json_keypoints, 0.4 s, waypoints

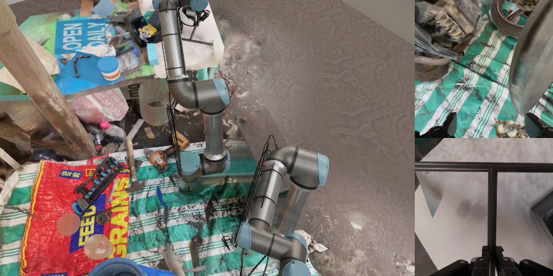R -412 -636 593, -9 -10 -99, 58 -81 2, 12. L 257 442 441, 50 2 -87, 2 -100 -1, 88. Camera 365 351 1673, -32 -37 -87, -76 65 0
{"right": {"points": [-400.4, -624.2, 711.9, -420.8, -622.8, 592.6, -402.2, -648.7, 593.4]}, "left": {"points": [197.0, 440.5, 544.9, 257.6, 388.5, 440.4, 255.7, 496.1, 441.2]}}

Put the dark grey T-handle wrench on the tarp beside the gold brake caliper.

{"right": {"points": [-312.5, -487.5, 822.0, -354.1, -494.0, 709.1, -343.2, -510.7, 707.8]}}
